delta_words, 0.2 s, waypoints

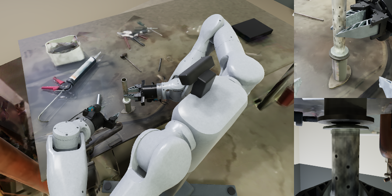R -100 694 557, -99 12 0, 0 -1 -100, 23. L -157 673 438, 38 50 78, 90 0 -44, 75. Camera 840, 0 80 61, 100 0 0

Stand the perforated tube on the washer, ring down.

R down 2 tipaway 0 close 12 L tipaway 0 close 1
